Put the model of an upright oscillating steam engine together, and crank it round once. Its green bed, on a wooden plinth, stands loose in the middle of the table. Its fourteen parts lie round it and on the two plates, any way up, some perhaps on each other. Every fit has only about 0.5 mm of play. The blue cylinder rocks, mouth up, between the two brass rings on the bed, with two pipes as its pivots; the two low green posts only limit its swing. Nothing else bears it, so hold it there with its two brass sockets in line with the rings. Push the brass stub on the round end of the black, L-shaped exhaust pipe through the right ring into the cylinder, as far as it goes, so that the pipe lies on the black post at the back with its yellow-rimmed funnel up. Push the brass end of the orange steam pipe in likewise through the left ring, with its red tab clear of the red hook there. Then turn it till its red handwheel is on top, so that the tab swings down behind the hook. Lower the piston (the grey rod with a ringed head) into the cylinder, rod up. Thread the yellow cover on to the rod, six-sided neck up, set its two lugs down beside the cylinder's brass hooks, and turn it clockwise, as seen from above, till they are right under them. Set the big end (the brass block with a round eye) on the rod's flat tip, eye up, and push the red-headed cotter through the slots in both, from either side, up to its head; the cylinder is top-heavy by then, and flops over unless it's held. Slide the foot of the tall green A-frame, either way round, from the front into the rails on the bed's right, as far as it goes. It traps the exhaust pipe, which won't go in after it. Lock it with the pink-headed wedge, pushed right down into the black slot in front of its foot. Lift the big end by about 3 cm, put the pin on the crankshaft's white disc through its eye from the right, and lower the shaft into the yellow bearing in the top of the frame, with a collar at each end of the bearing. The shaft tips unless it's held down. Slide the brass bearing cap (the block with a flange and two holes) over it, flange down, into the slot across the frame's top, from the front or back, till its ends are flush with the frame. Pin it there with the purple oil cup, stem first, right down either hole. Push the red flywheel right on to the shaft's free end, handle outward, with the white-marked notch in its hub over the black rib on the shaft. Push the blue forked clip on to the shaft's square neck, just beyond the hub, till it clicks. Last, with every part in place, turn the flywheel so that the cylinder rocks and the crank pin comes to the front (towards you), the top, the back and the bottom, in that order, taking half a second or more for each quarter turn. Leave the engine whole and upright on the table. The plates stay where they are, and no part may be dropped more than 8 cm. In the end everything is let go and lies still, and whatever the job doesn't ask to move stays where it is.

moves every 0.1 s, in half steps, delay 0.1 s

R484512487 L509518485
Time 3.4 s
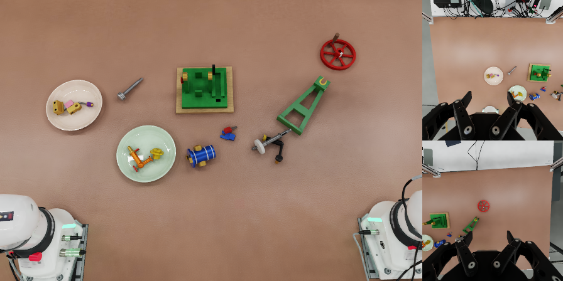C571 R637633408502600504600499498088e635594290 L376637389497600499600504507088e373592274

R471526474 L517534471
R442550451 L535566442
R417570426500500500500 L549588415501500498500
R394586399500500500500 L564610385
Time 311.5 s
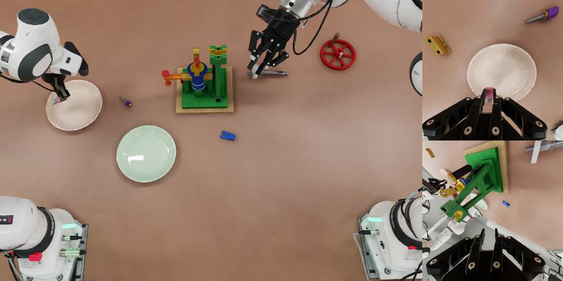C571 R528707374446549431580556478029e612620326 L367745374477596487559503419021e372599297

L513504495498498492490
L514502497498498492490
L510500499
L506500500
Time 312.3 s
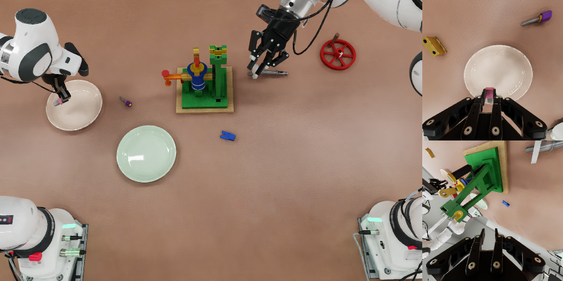C571 R528707374446549431580556478029e612620326 L369745373480597486560500420021e372598297

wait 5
L525498502509496496490
L548494502516492492490
L594486497530486486490
L629478488541478481490
L664466479550472477490
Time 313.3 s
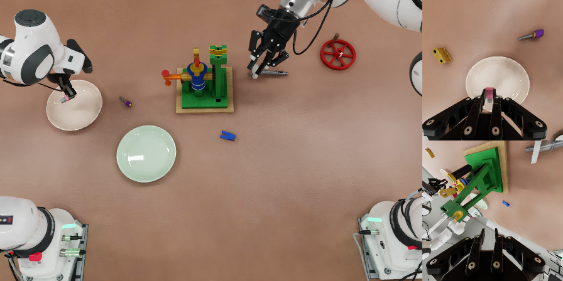C571 R528707374446549431580556478029e612620326 L377745377486599495562505422021e373597295

L681458473553468474490
L686454469555466472490
L685454472557466471490
L684458478557466471490
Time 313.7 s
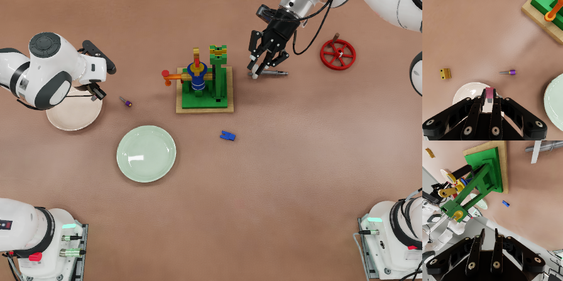C571 R528707374446549431580556478029e612620326 L404739376498598522574516435021e377594286

L665466483551470473490
L662468490550472471490e520506514
L671472490550472471490e531508517
L674470495552474468490e535508518
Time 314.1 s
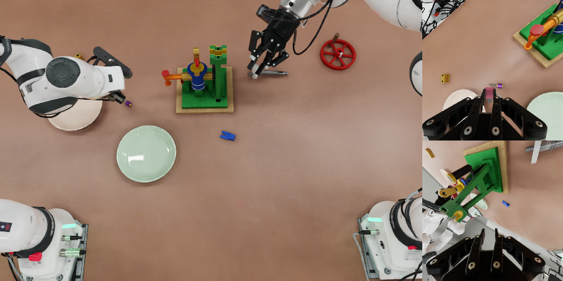C571 R528707374446549431580556478029e612620326 L419735374501593538581521446021e378594283

L702468498559472464490e551512520
L676474503554474468490e549512521
L707472510563470463490e564518531
L736472512572468459490e582528545
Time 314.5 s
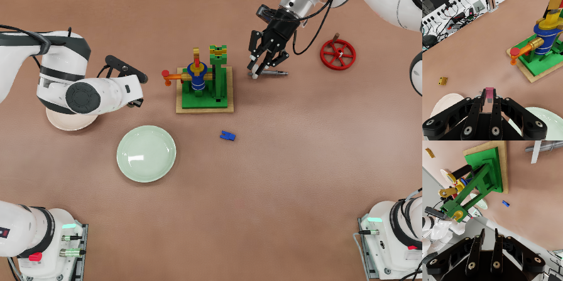C571 R528707374446549431580556478029e612620326 L433731372504585552588523457021e381594283

L763476514577466456490e604542569
L785480510580468451490e627564596
L793496502578472449490e654594620
L778520500570474451490
